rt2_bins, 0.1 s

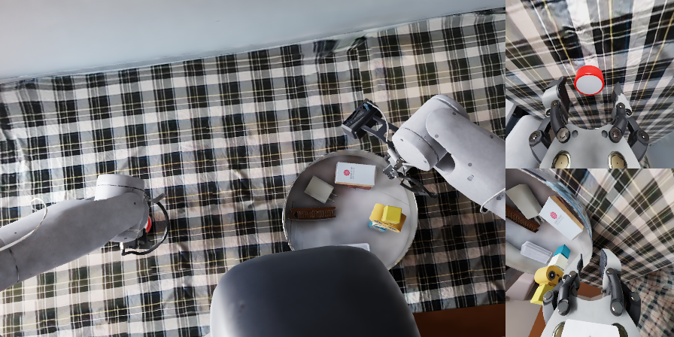R 365 -267 102, -1 -1 -100, 64 -77 0, 31. L 316 241 24, 0 3 -100, 98 -18 0, 77. Camera 175 31 1277, 18 -2 -98, -11 -99 0

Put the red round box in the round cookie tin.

0 128 128 128 128 128 128 191 128 128 127 128 128 128 89
